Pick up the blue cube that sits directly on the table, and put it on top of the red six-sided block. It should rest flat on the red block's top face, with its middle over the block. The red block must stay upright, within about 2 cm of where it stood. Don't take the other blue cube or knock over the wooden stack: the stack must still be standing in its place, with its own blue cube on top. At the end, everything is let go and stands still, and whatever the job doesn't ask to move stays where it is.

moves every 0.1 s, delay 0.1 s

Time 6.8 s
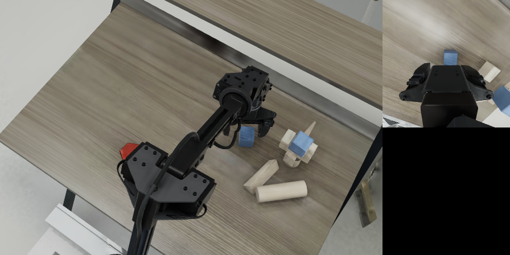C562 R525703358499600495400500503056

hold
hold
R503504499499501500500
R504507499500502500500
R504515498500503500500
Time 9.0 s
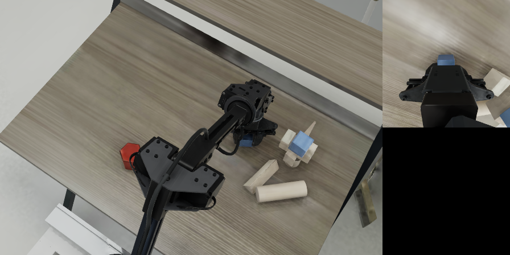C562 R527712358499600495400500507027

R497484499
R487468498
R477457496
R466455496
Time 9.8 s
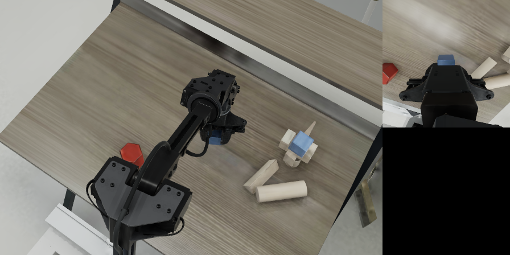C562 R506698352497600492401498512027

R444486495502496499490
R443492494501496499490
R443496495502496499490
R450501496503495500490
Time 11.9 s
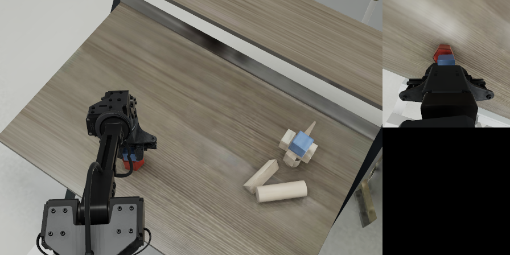C562 R473701345499600493400499508027

R497506506
R497506506
R498506505
R499505504
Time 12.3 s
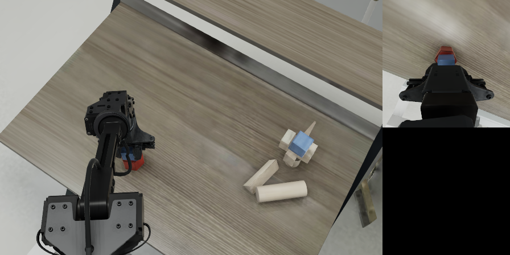C562 R472702346499600493400499508027

R500500500
R500500500
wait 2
R500501500500500500514
R500501500500500500512
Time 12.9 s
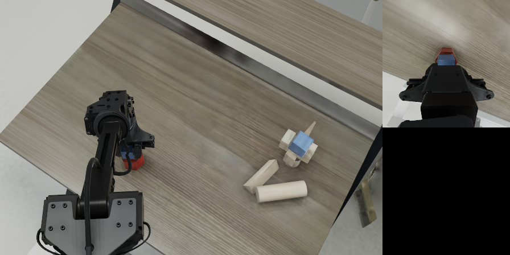C562 R472702347499600494400499508027

R500501500500500500510
hold
hold
hold
R500491501500500500519
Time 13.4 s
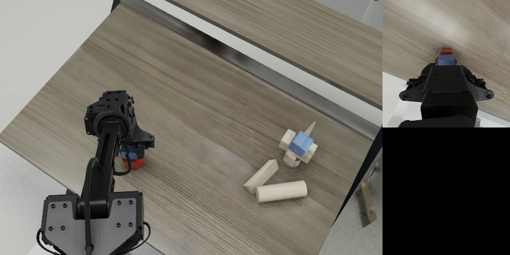C562 R472702347499600494400499508037

R500482501500500500519
R500469501500500500511
R500461500
R500463502
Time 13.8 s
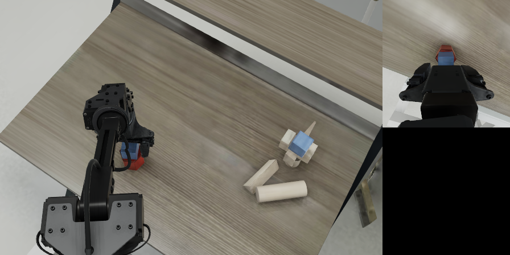C562 R472695347499600491400500509056

R499471501
R499484500
R499492500
R500496499
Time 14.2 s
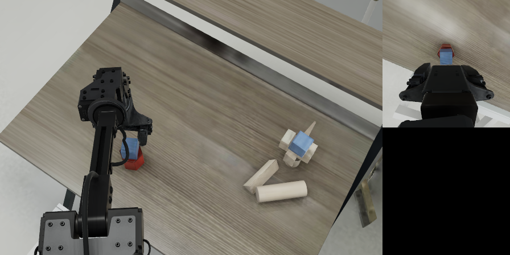C562 R472689347499600492400500509056

R500495499
R500495499
R499496499
R500496500
hold
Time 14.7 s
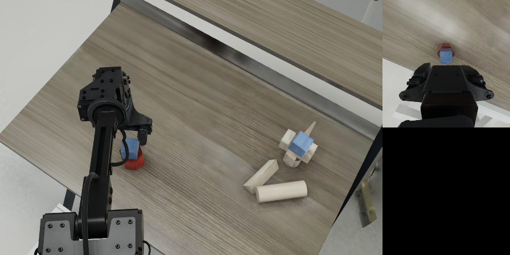C562 R472688347499600492400500509056

hold
hold
hold
hold
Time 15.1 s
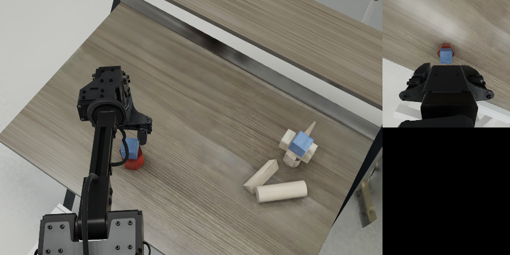C562 R472688347499600493400500509056

hold
hold
hold
hold
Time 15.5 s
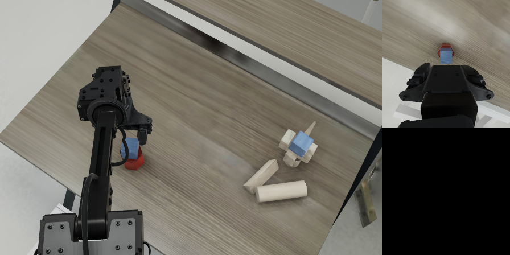C562 R472688347499600493400500509056

hold
hold
hold
hold
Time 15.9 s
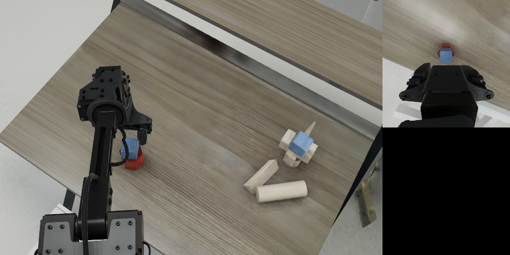C562 R472688347499600493400500509056

hold
hold
hold
hold
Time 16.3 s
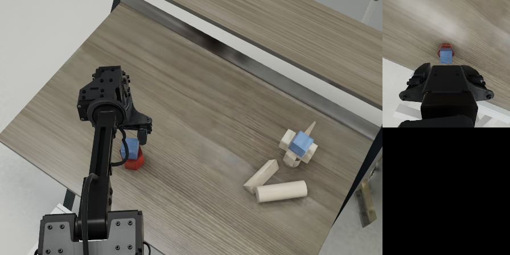C562 R472688347499600493400500509056

done
